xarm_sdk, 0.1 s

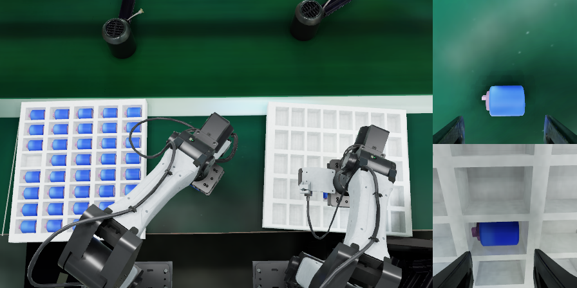R 204 -290 64, 2 -1 -100, 100 -5 2, 48. L 236 33 67, 2 -1 -100, -55 -84 0, 61. Camera 49 -9 1060, 26 0 -97, -1 -100 0
right.set_servo_cartesian([204.1, -290.1, 63.6, 179.0, 0.3, 86.9])
right.set_gripper_position(416)
left.set_servo_cartesian([236.2, 32.9, 67.0, -179.8, -0.9, -33.1])
left.set_gripper_position(524)

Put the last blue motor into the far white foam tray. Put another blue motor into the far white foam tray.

right.set_servo_cartesian([203.9, -290.0, 63.6, 179.0, 0.3, 86.9])
right.set_gripper_position(411)
left.set_servo_cartesian([228.0, 38.0, 57.7, -179.8, 0.9, -34.4])
